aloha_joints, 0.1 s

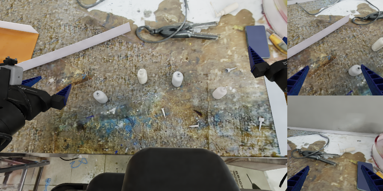R joints -10 -55 -40 -138 -69 70 -75, 439 -312 238, 93 27 -25, 27 -96 -2, 103. L joints 67 79 100 -140 108 52 73, 337 317 217, 76 -22 -61, -27 -96 2, 103. Camera 150 4 725, 27 7 -96, 2 -100 -7
[1.172, 1.372, 1.752, -2.436, 1.891, 0.910, 1.277, 1.00, -0.174, -0.964, -0.706, -2.408, -1.204, 1.230, -1.303, 1.00]

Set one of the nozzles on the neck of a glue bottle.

[1.175, 1.379, 1.747, -2.433, 1.888, 0.900, 1.259, 1.00, -0.182, -0.983, -0.705, -2.405, -1.224, 1.240, -1.307, 0.91]
